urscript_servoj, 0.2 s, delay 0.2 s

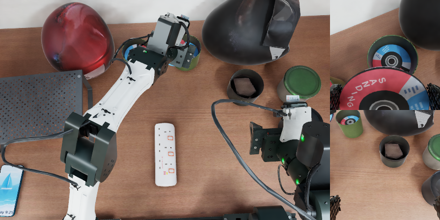R joints 1 41 57 -57 0 0, 226 -245 292, 77 0 -64, 1 -100 0, 91. L joints -29 127 110 -28 -3 -1, 530 -36 180, 64 -30 -70, -45 -90 -2, 89. Camera 42 10 909, 36 0 -93, -4 -100 -1
servoj([0.0110, 0.7139, 1.0007, -0.9863, -0.0075, -0.0004]) # right
rq_move(1) # right
servoj([-0.5121, 2.2202, 1.9166, -0.4907, -0.0506, -0.0229]) # left
rq_move(5) # left

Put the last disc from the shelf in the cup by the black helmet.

rq_move(0) # right
servoj([-0.5158, 2.2658, 1.9453, -0.4802, -0.0101, -0.0086]) # left
rq_move(53) # left
